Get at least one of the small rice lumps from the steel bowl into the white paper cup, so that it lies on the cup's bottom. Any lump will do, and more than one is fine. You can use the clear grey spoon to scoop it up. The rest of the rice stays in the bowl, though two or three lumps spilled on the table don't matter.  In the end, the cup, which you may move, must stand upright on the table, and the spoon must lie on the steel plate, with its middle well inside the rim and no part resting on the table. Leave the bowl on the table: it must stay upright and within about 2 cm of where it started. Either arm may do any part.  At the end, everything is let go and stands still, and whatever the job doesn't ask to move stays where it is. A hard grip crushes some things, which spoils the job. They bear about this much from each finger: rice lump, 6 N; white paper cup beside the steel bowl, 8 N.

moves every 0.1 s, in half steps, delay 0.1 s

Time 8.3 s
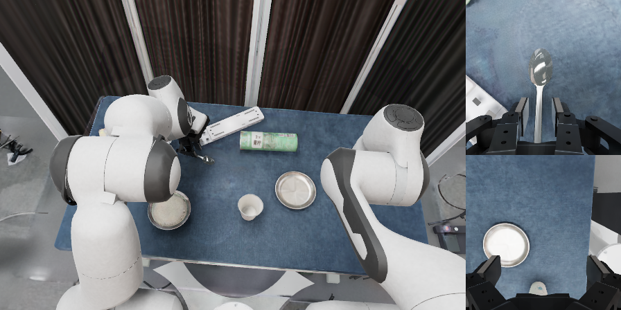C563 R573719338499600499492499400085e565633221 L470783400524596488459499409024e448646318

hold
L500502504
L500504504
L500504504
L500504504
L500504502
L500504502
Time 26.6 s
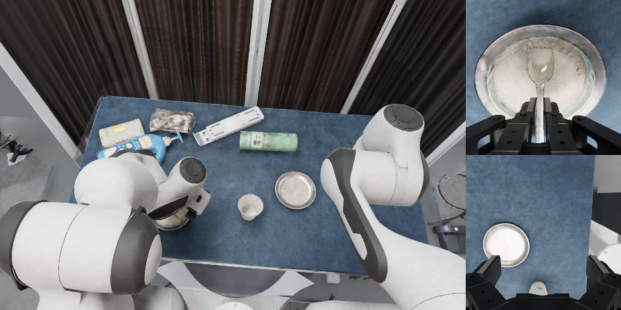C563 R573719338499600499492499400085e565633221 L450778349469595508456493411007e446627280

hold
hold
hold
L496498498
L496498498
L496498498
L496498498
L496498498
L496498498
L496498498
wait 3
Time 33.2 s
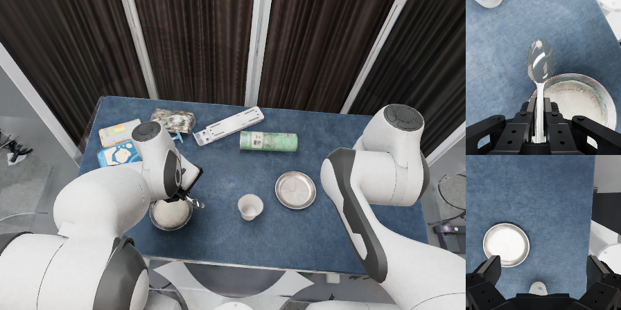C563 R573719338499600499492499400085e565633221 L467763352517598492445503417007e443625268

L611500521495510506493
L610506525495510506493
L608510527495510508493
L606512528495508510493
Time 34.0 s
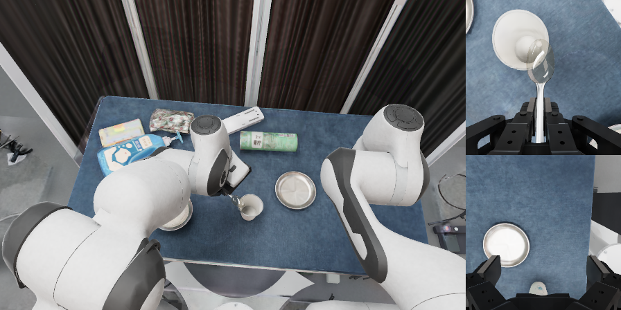C563 R573719338499600499492499400085e565633221 L499759355513599493434503425007e450626274

L542514522499504510493
L530514519497502510493
L518514518497500508493
L511514515497498508493
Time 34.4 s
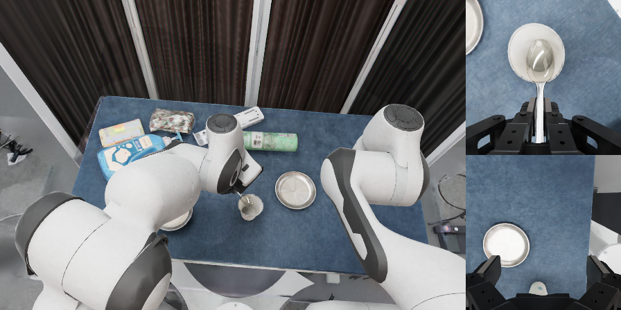C563 R573719338499600499492499400085e565633221 L503759356512599493432503427007e451627277

L507514513497498508493
L507514513497498508493
L507514513497498508493
L507514513497498508493
L507514511497498506493
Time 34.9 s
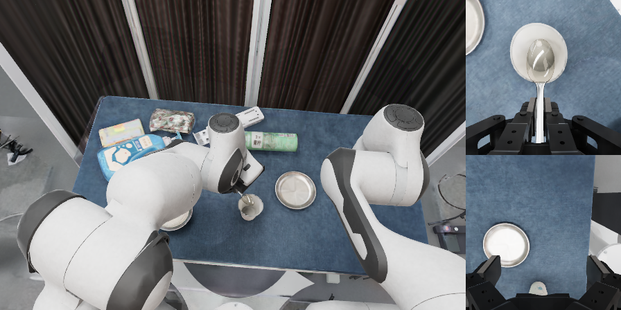C563 R573719338499600499492499400085e565633221 L504760356510599493432502426007e452627278

L505512509
L500506504
L496502502
L494496499
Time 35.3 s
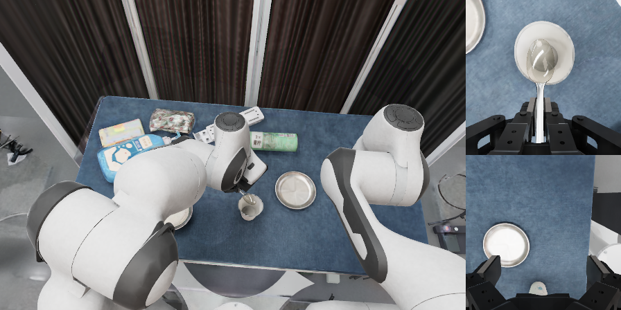C563 R573719338499600499492499400085e565633221 L505762358509599492433500426007e453628281

L494494499
L496494498
L496494498
L498494496
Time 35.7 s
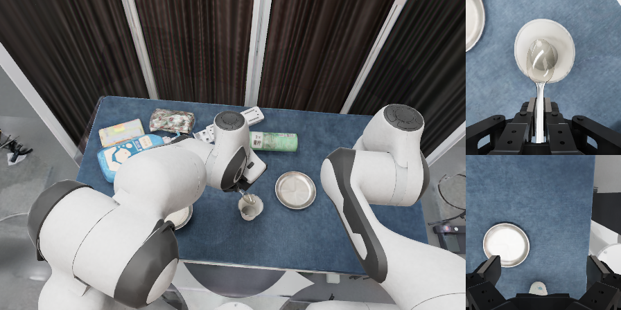C563 R573719338499600499492499400085e565633221 L505762358509599492433500426007e453628282

L498494496
L496494496
L496494498
L496494498
L496496498
L496498496
L496500496
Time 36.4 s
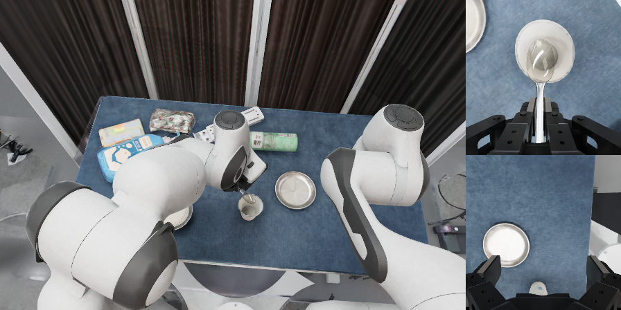C563 R573719338499600499492499400085e565633221 L505761358509599492433500426007e453628281

L496502496
L496504496
hold
hold
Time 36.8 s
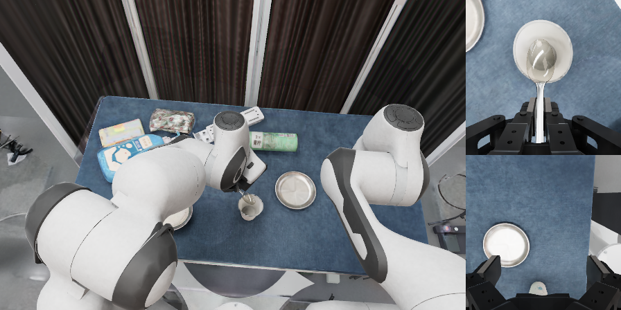C563 R573719338499600499492499400085e565633221 L504761357509599492433500426007e453628281

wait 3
L502500502502500502493
L502502502504500504493
L504502500509500509493
L508504497513500513493
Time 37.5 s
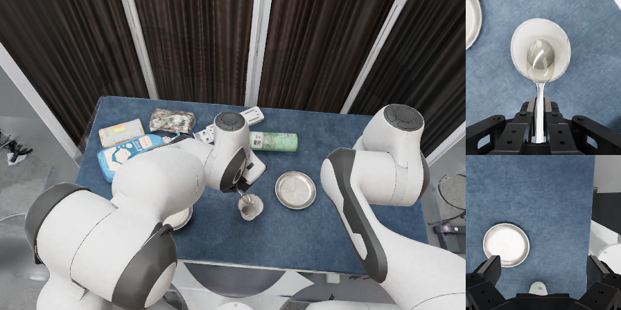C563 R573719338499600499492499400085e565633221 L504761358506600493432499426007e453628280

L513506491518500518493
L515506487520500520493
L515506485522498522493
L515506485522498522493
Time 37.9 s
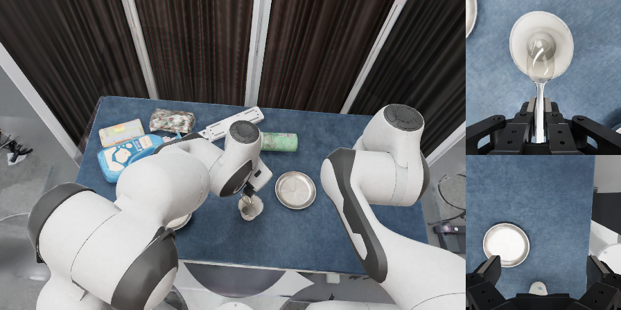C563 R573719338499600499492499400085e565633221 L505762357495600503432499426007e454628280

L515506487524498522493
L515506487524500522493
L513508489522500522493
L513510489520498524493
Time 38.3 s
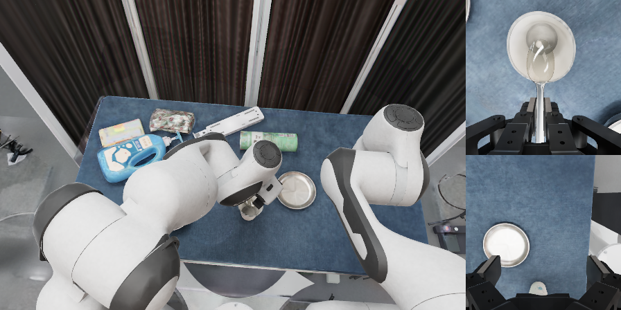C563 R573719338499600499492499400085e565633221 L506763355483597517432501427007e455628279

L511512489520498526493
L513514491518498526493
L519516494518498524493
L522518498516498524493
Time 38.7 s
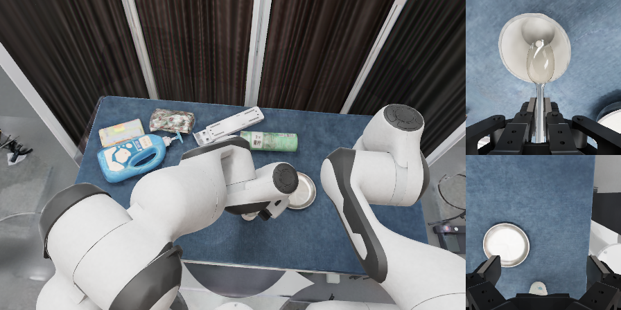C563 R573719338499600499492499400085e565633221 L506763353471591529432502427007e456628278

L524520502514498521493
L524522504512496519493
L521522508509496515493
L519522508507496513493
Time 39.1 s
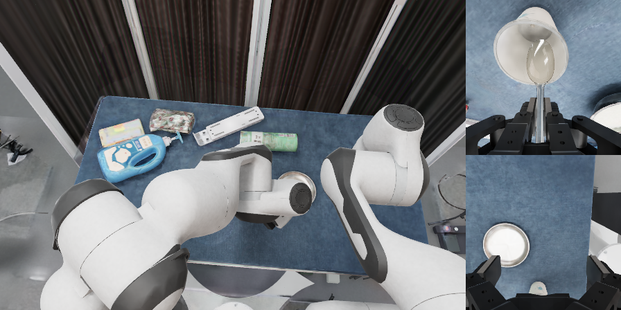C563 R573719338499600499492499400085e565633221 L507763352464586536432502427007e458628279

L517520510503498510493
L517518510503498508493
L515516508501498506493
L515516508499498506493
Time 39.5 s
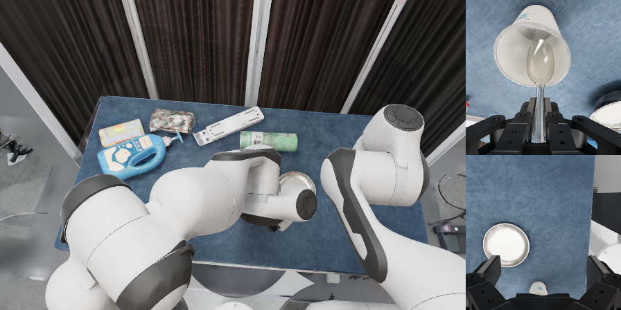C563 R573719338499600499492499400085e565633221 L507764352460583539432502427007e460629282

L515514508
L515514508
L516514506
L510514503
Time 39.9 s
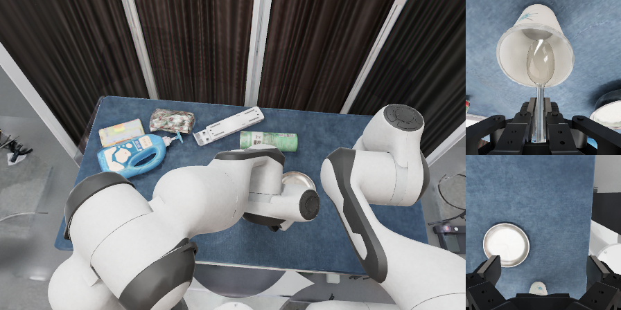C563 R573719338499600499492499400085e565633221 L508764352459583539432501427007e461630283

L504510502
L500504502
hold
L496494502
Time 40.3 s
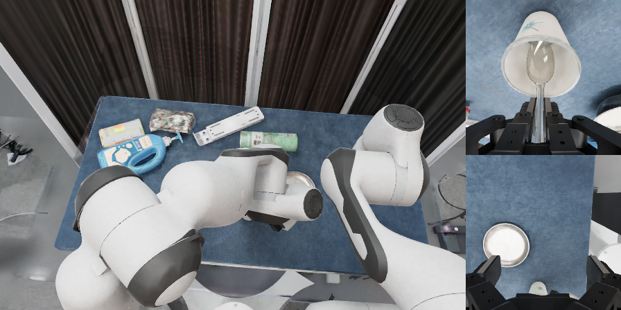C563 R573719338499600499492499400085e565633221 L510766353458583537432499426007e463631286

L496492500
L496494500
L496494500
L496494500
L496494500
L496494500
L496494498
L496494498
L496496498
L496498496
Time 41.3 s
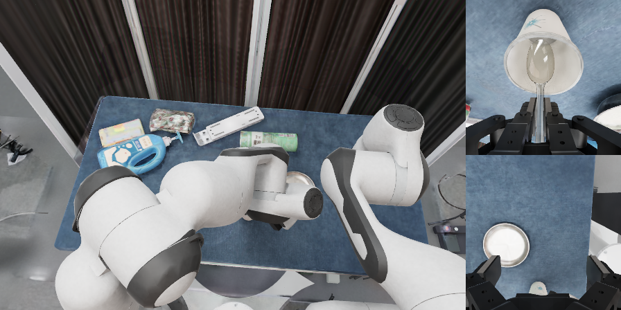C563 R573719338499600499492499400085e565633221 L510766353458583538433500426007e463631286

L496500496
L496502496
L498502496
hold
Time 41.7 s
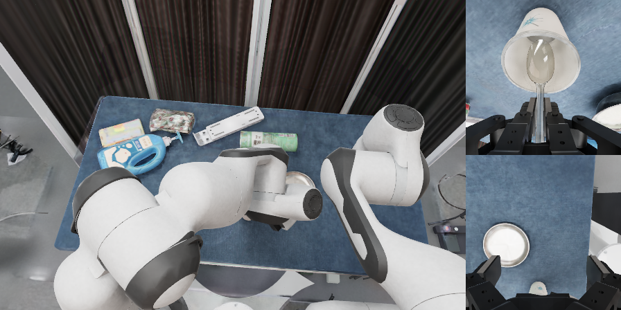C563 R573719338499600499492499400085e565633221 L509765353458582538433499426007e463631285

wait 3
L502498502
L500496502498500498493
L497488506496500496493
L495482508495500493493
L489474509489500487493
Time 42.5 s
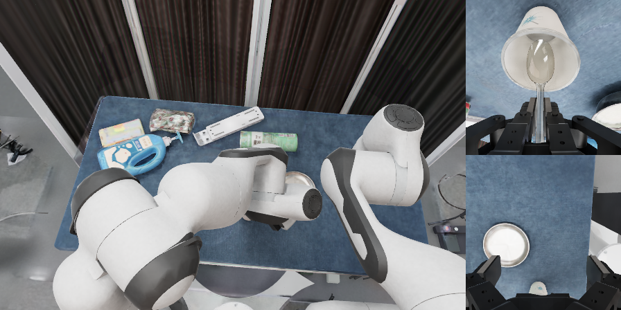C563 R573719338499600499492499400085e565633221 L509764354459582539432500427007e461630284

L485468507482498482493
L479458508474498475493
L475452510471498469493
L479456514467498463493
